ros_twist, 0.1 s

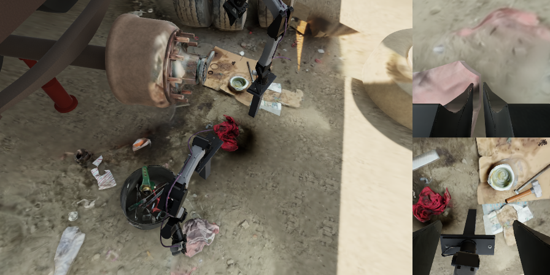R 269 -351 641, 46 0 -89, 2 -100 1, 87. L -193 741 43, -74 47 -48, 58 80 -13, 10. Camera -335 738 1387, 31 -41 -86, -80 -60 0

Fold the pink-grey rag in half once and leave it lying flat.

right_twist: {linear: {x: 0.000, y: 0.000, z: 0.000}, angular: {x: 0.00, y: 0.00, z: 0.00}}
right_gripper: {position: 0.087}
left_twist: {linear: {x: -0.014, y: -0.042, z: 0.059}, angular: {x: 0.52, y: -0.07, z: 0.35}}
left_gripper: {position: 0.008}
